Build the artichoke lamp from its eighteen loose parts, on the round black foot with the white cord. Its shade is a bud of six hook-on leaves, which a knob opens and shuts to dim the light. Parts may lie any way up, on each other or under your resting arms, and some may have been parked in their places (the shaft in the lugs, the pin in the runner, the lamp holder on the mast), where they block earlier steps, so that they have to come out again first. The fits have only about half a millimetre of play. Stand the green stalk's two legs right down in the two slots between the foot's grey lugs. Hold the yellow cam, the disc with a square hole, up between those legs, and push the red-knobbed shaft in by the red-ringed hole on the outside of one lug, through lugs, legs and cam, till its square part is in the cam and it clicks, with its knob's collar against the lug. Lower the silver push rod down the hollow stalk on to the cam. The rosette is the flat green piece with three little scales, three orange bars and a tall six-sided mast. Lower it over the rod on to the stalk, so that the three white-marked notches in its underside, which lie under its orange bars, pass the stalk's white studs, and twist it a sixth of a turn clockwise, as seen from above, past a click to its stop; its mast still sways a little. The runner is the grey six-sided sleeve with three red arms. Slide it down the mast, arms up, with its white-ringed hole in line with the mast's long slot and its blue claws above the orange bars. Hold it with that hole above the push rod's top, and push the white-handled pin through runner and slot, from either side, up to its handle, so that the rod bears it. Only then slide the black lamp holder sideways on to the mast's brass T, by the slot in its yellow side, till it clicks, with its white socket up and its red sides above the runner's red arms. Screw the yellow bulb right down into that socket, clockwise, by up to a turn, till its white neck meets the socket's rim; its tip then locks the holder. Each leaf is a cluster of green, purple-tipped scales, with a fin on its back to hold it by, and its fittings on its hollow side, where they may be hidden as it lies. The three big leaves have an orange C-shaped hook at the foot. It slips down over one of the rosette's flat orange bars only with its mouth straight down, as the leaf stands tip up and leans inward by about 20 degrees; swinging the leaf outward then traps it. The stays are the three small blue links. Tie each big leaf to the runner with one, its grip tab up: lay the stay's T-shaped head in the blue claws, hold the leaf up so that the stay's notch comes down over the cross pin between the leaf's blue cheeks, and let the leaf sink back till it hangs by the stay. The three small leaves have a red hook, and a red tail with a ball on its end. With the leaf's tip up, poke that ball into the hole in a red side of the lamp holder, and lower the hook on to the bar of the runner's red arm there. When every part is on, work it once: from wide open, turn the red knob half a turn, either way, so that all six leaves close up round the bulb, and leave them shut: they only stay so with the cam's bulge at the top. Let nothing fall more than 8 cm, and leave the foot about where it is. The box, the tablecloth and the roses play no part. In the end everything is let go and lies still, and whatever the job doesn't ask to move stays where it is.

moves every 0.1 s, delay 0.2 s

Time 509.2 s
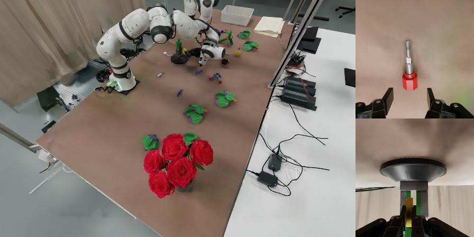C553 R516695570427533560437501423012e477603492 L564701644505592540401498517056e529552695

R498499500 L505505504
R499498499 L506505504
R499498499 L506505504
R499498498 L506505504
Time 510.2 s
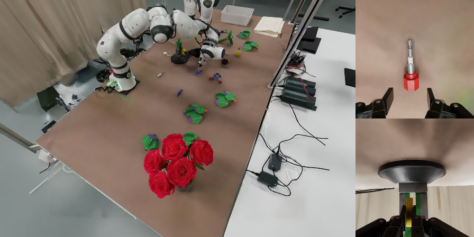C553 R516696570427533560437500422012e477603492 L565702645506592540401500516056e528553694

R499498499
R499498499
R499498499
R498499499 L501508504
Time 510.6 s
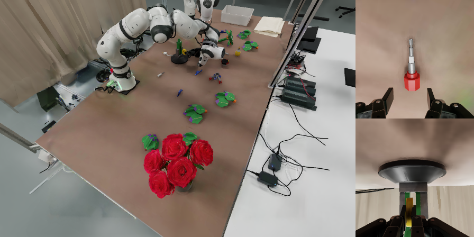C553 R516695570427533560437500422012e477603492 L565702645506591540401500516056e528553693

R498499499 L501515507
R498499499 L502521510
R498500499 L503523511
R498500499 L504519509
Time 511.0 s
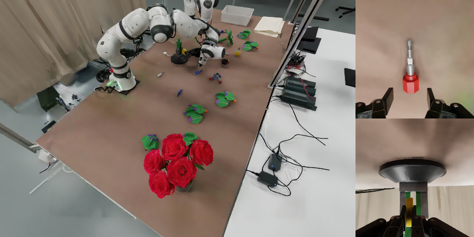C553 R516695570427534560437500422012e477603493 L564705646504592539401498515056e526554691

R498500499 L504516507
R498500499 L503512505
R498500499 L502510504
R498500499 L500506503
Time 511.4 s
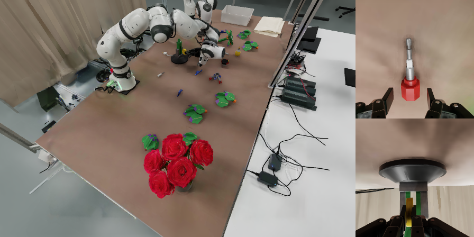C553 R516695570427534560437500422012e477603493 L566711649506592540401500516056e522557686

R498500499 L500506503
L499507503
L499508504
L499508504
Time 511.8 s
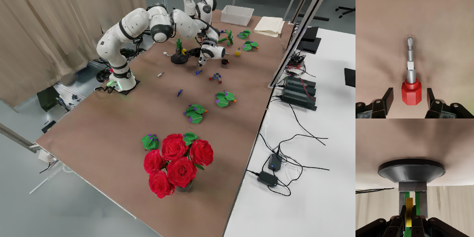C553 R516695570427534559437500422012e477603492 L566713650506591540401500516056e520558684

L499505503
L499503502
hold
hold
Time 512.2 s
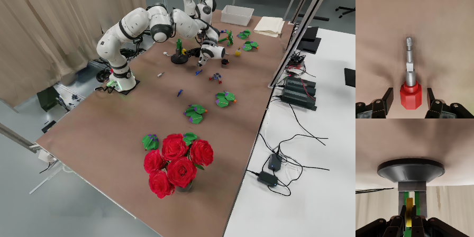C553 R516695570427534559437500422012e477602492 L566715651506591540401500516056e520559683

hold
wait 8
L499499500500499500460
L499499500500499500460
L499499500500499500460
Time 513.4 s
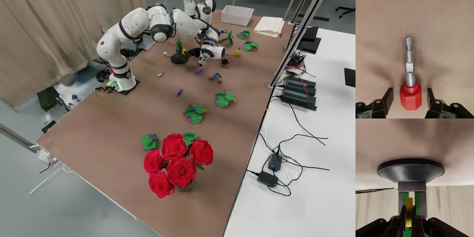C553 R516695570427534559437500422012e477602492 L566715651506591540401500516046e520559682

L499499500500499500463
L499499500500499500468
L499499500500499500468
L499499500500499500468
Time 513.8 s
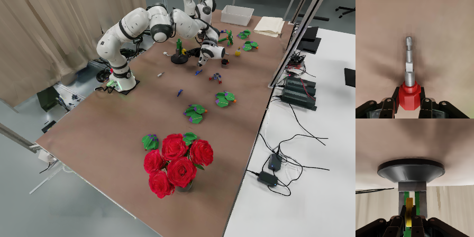C553 R516695570427534559437500422012e477602492 L566715651506591540401500516033e520559682

hold
hold
hold
hold
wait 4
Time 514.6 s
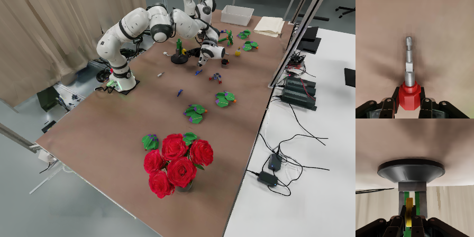C553 R516695570427534559437500422012e477602492 L566715651506591540401500515033e520559683

L499494500
L499490500
L498480500
L498471501501502499490
L474471506507506493490
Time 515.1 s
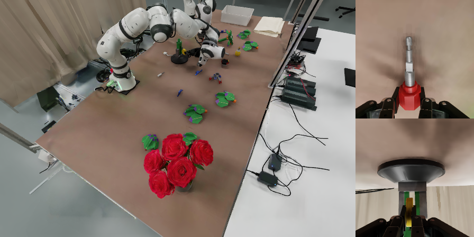C553 R516695570427534559437500422012e477602492 L566714651505591540401500514033e521557685

L449476510513510488490
L438481512514514480490
L444484512513518473490
L459482507508520467490
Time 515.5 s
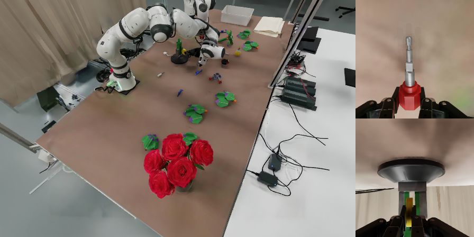C553 R516695570427534559437500422012e477602492 L554706654513587548402504519033e520554692

L471479502504520464490e450509514
L486475487496521461490e450510515
L494472472490522460490
L502473447482524460490
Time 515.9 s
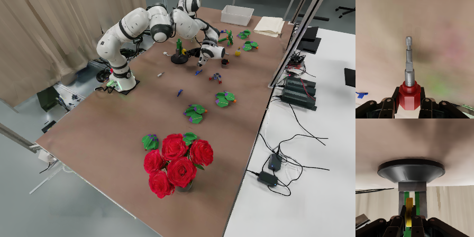C553 R516695570427534559437500422012e477602492 L538701658546575548412531537033e510554698

L508475427476526461490
L508481413473527465490e430533505
L506487405472527470490e431539500
L497494410474525477490
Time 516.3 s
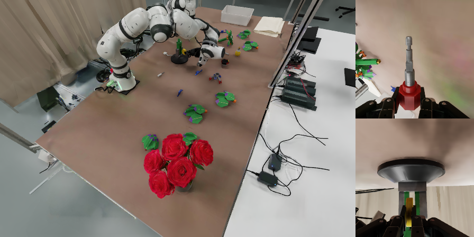C553 R516695570427534559437500422012e477602492 L537694641579560515441568543033e497559702

L491498417477522483490
L487500428480519487490e455535495
L484500435482518490490e464531494
L482501447485515492490
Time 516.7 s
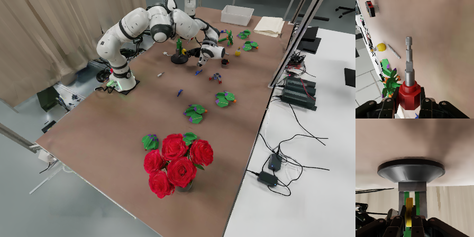C553 R516695570427534559437500422012e477602492 L534694622586550488457583536033e486565703

L483502455488513495490
L487502464491510496490e483517494
L490501469492509496490e487515493
L494501477495507496490
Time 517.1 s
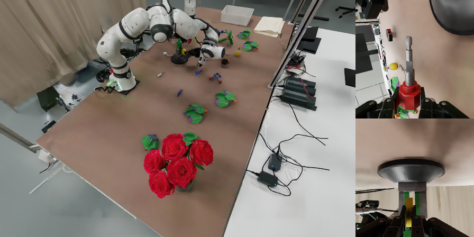C553 R516695570427534559437500422012e477602492 L529695610585545472462588528033e481569702

L497502483497505496490
L499501487499504496490
L499501488499504495490
L499501488499504495490
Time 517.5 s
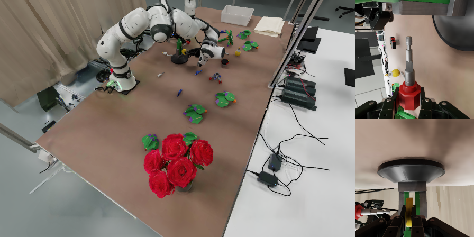C553 R516695570427534559437500422012e477602492 L527695608584544469463589526033e481570701

L499501488499504495490
L499501488499504495490
L500501488499504495490
L500501490499503496490
L500501493499502497490
L500501495499502497490
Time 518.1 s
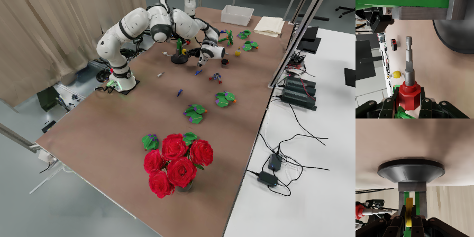C553 R516695570427534559437500422012e477602492 L527695606584543467465590527033e480571701

L500500496
L500500496
L500500496
L500500496
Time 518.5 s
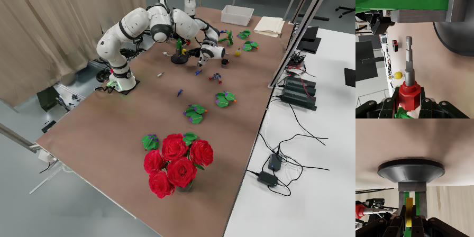C553 R516695570427534559437500422012e477602492 L527695606584542466466590526033e479572701

L500500496
L500500497
L500500497
hold
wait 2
